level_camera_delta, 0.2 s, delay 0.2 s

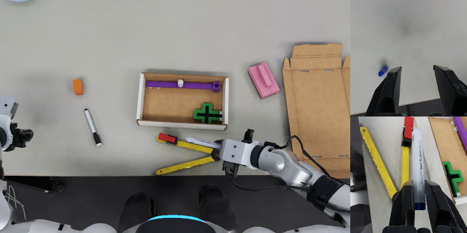R 103 853 177, -69 65 33, 22 -25 94, 13. L -368 848 208, 10 94 31, 99 -5 -14, 36. Camera 938, 0 96 28, 100 0 0

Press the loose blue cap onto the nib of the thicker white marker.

R500500500500500500487 L465503495496483505501
